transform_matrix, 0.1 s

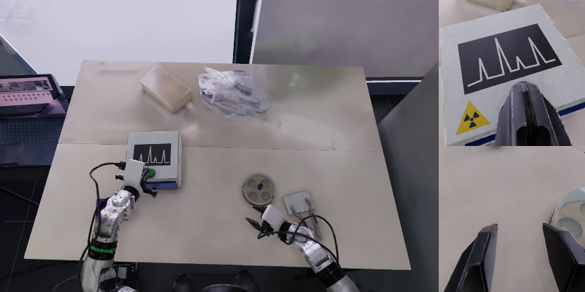R 287 -90 60, 49 76 -43, 84 -55 -1, 38. L 398 241 138, 82 -19 -54, -23 -97 -1, 0. Camera 78 15 985, 43 0 -90, 2 -100 0
right matrix: 0.243 0.837 0.491 0.287 0.353 -0.548 0.758 -0.090 0.903 -0.010 -0.429 0.060; gripper: 0.038
left matrix: 0.522 -0.226 0.822 0.398 -0.130 -0.974 -0.185 0.241 0.843 -0.010 -0.538 0.138; gripper: 0.000

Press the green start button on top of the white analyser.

right matrix: 0.240 0.837 0.491 0.288 0.354 -0.547 0.759 -0.090 0.904 -0.008 -0.428 0.060
left matrix: 0.553 -0.226 0.802 0.395 -0.122 -0.974 -0.190 0.239 0.824 0.008 -0.567 0.115
